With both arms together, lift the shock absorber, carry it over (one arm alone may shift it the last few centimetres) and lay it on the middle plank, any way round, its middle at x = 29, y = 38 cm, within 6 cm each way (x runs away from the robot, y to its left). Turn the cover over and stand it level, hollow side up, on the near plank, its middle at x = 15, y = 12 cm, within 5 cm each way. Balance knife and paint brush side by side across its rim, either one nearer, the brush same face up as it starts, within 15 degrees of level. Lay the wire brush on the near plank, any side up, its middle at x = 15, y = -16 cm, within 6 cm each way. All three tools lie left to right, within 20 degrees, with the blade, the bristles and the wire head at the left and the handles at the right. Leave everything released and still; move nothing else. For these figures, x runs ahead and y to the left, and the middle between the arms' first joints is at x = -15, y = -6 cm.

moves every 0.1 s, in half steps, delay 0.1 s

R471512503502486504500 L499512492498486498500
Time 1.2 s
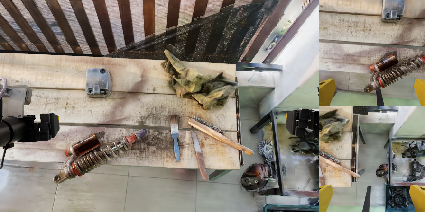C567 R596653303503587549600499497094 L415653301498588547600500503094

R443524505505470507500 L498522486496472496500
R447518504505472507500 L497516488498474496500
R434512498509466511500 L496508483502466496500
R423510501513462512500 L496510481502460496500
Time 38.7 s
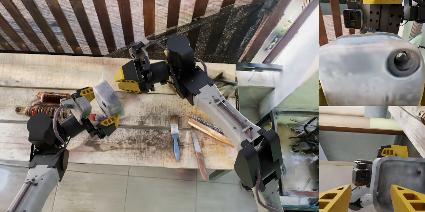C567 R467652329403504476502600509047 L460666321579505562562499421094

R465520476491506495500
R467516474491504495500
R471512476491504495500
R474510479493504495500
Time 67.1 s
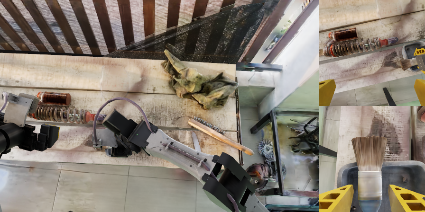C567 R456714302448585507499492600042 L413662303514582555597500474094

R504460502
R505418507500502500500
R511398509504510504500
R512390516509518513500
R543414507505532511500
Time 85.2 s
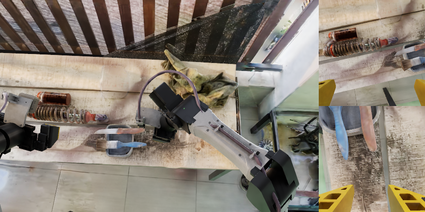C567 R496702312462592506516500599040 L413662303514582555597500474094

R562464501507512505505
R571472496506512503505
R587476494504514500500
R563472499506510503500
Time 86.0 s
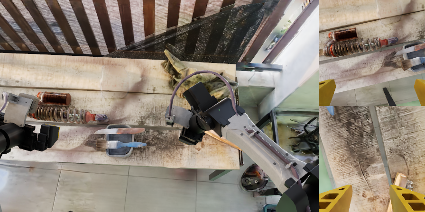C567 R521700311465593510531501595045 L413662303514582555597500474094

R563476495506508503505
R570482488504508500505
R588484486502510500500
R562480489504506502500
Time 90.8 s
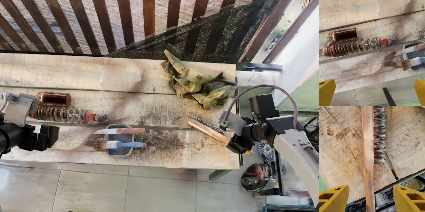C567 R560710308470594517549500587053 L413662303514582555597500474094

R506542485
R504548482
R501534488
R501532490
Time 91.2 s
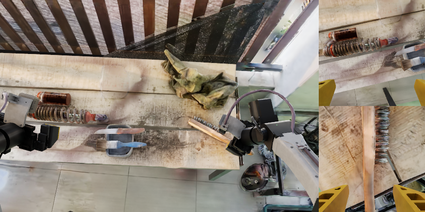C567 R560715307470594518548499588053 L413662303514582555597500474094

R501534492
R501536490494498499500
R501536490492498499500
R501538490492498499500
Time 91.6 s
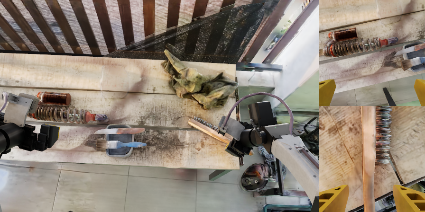C567 R560718307469593520548497588053 L413662303514582555597500474094

R503538490490498499500
R503540488490500499500
R501538490492500499500
R501534488492500499500
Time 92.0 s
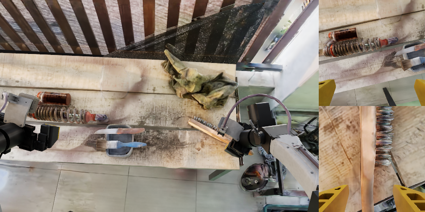C567 R560720307469593520547497588053 L413662303514582555597500474094

R501528488490500499500
R501524488490500499500
R501522490492500499500
R501520490492500499500
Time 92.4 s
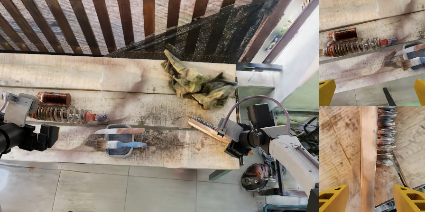C567 R560722307469593519547497588053 L413662303514582555597500474094

R501520490492500499500
R501520490492500499500
R501520490492500499500
R501520490492500499500
R501518492492500499500
R501510494
R500504498
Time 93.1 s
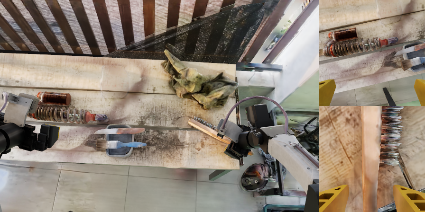C567 R560724306470594516547500588053 L413662303514582555597500474094

hold
hold
R500502498500500500460
R500502498500500500460
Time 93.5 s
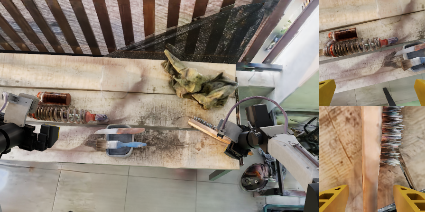C567 R560724306470594516547500588043 L413662303514582555597500474094

R500502498500500500467
R500500500500500500483
R500500500500500500484
R500500500500500500484
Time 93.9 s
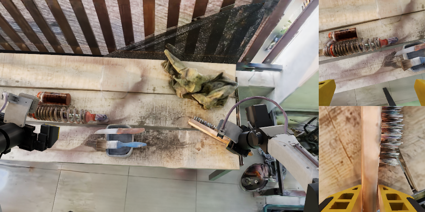C567 R560724306470594516547500588017 L413662303514582555597500474094

R500460500
R498418500
R487400507504490500490
R475394527516484502490
R458412529520474502490
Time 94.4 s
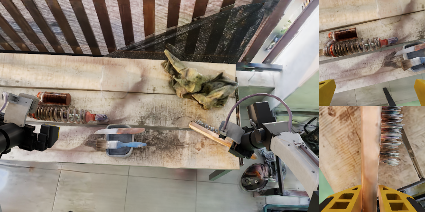C567 R561717302471595508547507588017 L413662303514582555597500474094

R446432516516464504490
R437452509514456504490
R433464508513452506490
R431478506509452505490
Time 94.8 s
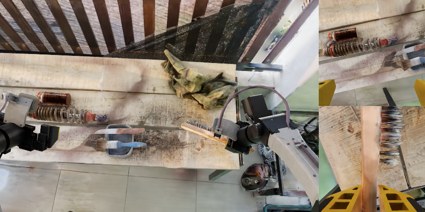C567 R554710303469595507531503595017 L413662303514582555597500474094

R434490500506454505490
R441504503506460505490
R449512504507466505490
R461524508507474505490
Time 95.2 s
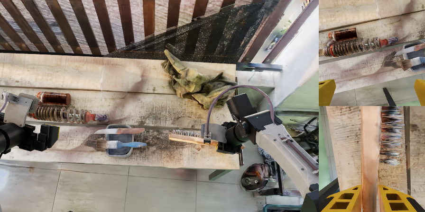C567 R546712302468595500510504599017 L413662303514582555597500474094

R471528507506482505490
R480526498502488502490
R487528490500492502490
R487524494500494502490
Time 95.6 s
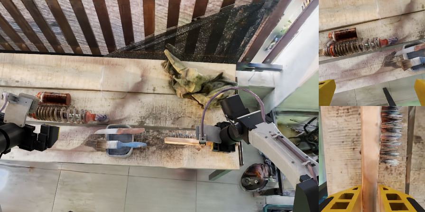C567 R542718303466594501502500600017 L413662303514582555597500474094

R489522495
R489520495
R489514493
R489512495
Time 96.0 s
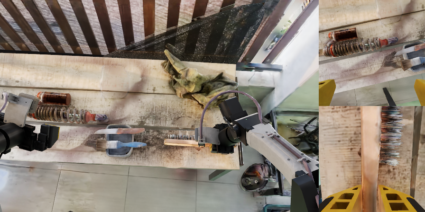C567 R542721303466594500502500600017 L413662303514582555597500474094

R489512495
R489516495
R489514495
R489510495
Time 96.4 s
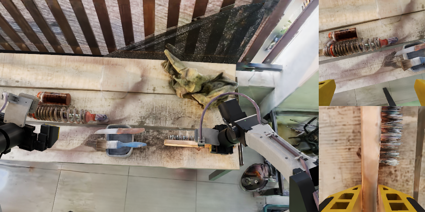C567 R542723303466594500502500600017 L413662303514582555597500474094

R489502495
R489500495
R488498497
R488498497
R488498497
R488498497
R488498497
R488498497
R488498497
R490498497
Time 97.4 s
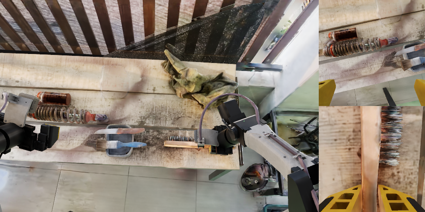C567 R542724303467594500502501600017 L413662303514582555597500474094

R492498499
R496498502
hold
hold
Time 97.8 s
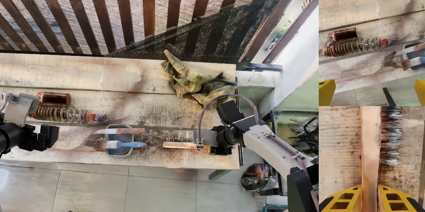C567 R541724302466594499500501600017 L413662303514582555597500474094

R500500502500500500539
R498500502500500500539
R500500502500500500527
hold
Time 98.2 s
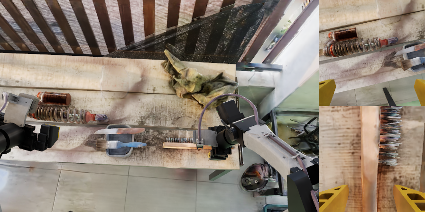C567 R541724302465594499500501600054 L413662303514582555597500474094

hold
hold
R510462503
R518426504
R521390512506500499500
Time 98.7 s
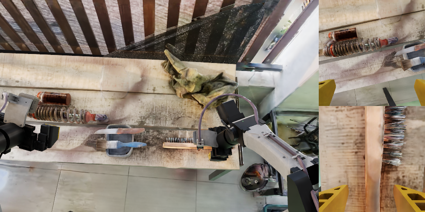C567 R542722299467594493499508600054 L413662303514582555597500474094

R519364528516500504500
R523358531520502504500
R525362527518502504500
R524368521514502504500
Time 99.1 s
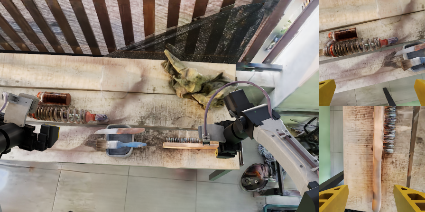C567 R545703301467594494499506600054 L413662303514582555597500474094

R526368519514502504500
R518404516514502504500
R510440515516500504500
R507468507510500501500
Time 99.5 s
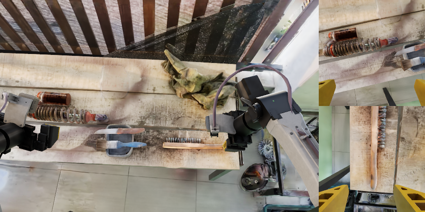C567 R547690303466594496499504600054 L413662303514582555597500474094

R510476503508502501500
R510474503508502501500
R509476505508502501500
R507476505508502501500
